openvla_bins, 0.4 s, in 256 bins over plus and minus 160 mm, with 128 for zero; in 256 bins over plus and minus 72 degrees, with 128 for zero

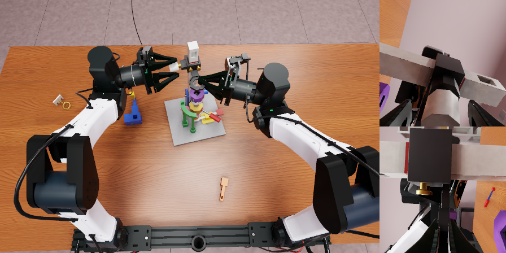R 35 -126 612, -96 -25 11, 2 36 93, 7. L -44 -162 617, 97 -22 10, -7 -64 -77, 48. Camera 795, 1 -37 -93

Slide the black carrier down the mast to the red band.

128 128 128 128 128 128 0 123 126 127 127 128 129 116
